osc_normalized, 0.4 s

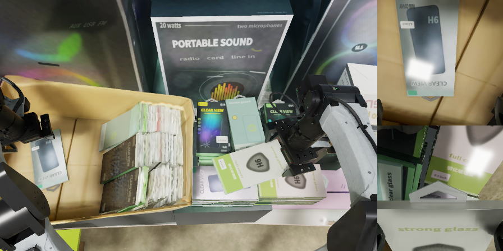R 291 -223 879, -6 22 -97, -97 -26 0, 96. L 376 433 861, 6 3 -100, 32 -95 -1, 98. Camera 48 23 1537, 47 -3 -88, -5 -100 0

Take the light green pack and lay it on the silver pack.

[0.000, 0.000, 0.000, 0.000, 0.000, 0.000, -0.69, -0.088, -0.322, 0.174, 0.006, -0.135, -0.235, -1.00]
